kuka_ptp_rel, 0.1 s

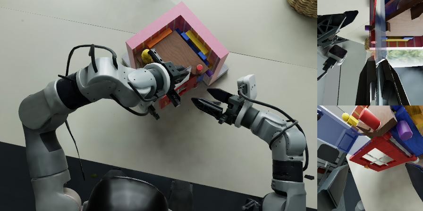R joints -41 -59 18 11 90 57 35, 322 -91 159, 35 90 -27, 55 -43 -72, 82. L joints -107 44 -60 9 51 -61 -38, 338 -33 250, 54 -50 -68, 68 73 1, 4. Camera 77 -32 936, 25 5 -97, 20 -98 0

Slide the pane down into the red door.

R: GRIP(82.9)
L: PTP_REL {A1 0.46, A2 0.32, A3 0.18, A4 -0.86, A5 0.16, A6 0.54, A7 -0.18}
L: GRIP(0.0)
